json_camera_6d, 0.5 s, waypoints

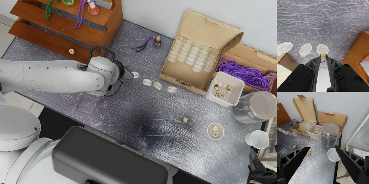R 410 183 619, 1 -66 75, 100 5 2, 82. L -68 -107 817, 20 -24 95, -91 -40 9, 18. Camera 823, 0 -23 -97
{"right": {"position": [0.410, 0.183, 0.619], "rotation": [0.050, -0.748, -0.662, 0.999, 0.047, 0.022], "gripper": 0.082}, "left": {"position": [-0.068, -0.107, 0.817], "rotation": [-0.360, 0.883, 0.301, -0.910, -0.403, 0.093], "gripper": 0.018}}

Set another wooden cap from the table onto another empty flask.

{"right": {"position": [0.410, 0.183, 0.619], "rotation": [0.050, -0.748, -0.662, 0.999, 0.047, 0.022], "gripper": 0.082}, "left": {"position": [-0.067, -0.106, 0.817], "rotation": [-0.361, 0.882, 0.302, -0.910, -0.404, 0.094], "gripper": 0.032}}
